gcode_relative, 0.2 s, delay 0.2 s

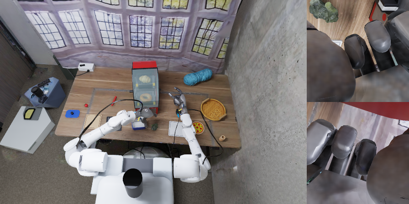R 655 -188 156, 51 86 7, -80 44 40, 95, tips -58 -112 235, -58 -227 235, -15 -137 142, 7 -135 145, 23 -142 130. L 416 -24 106, -2 -10 -100, 83 -55 4, 95, tips -48 113 231, -51 224 231, -12 139 145, 10 140 147, 28 145 133. Camera -161 -49 1350, 52 0 -86, 4 -100 2

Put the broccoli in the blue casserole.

T2 G91 G1 X2.0 Y-2.0 Z-4.9 A1.5 B0.0 C-0.2 S95.0
